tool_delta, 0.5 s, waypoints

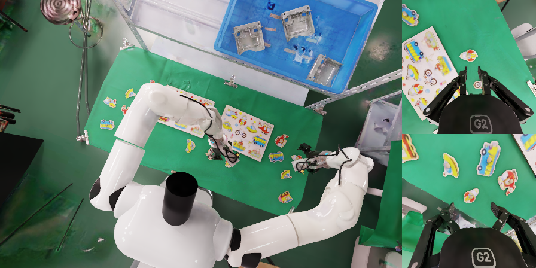R 509 1180 -12, 0 100 0, -33 0 94, 98. L 109 1178 -1, 20 93 -31, -77 -4 -64, 31. Camera 1233, -1 100 10, 100 1 0

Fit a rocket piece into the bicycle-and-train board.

R500500500500500500500 L532487521503499502499
